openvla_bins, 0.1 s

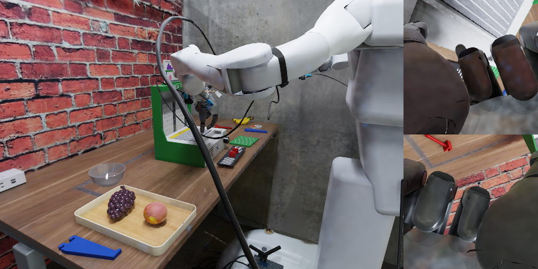R 371 -269 1317, -72 69 -8, 34 26 -91, 74, tips -29 -115 250, -29 -204 251, -3 -137 150, 18 -140 143, 34 -152 127. L 12 -23 1008, -30 80 52, 45 -36 82, 41, tips -48 141 239, -48 191 239, -19 146 142, 0 150 132, 19 159 122. Camera 418, 0 -96 -28

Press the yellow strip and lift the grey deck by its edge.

121 132 121 136 121 131 182 128 127 128 129 129 128 128 128 128 128 128 128 128 128 128 115 124 129 127 125 128 75 129 130 127 129 125 127 128 128 128 128 128 128 128 128 128
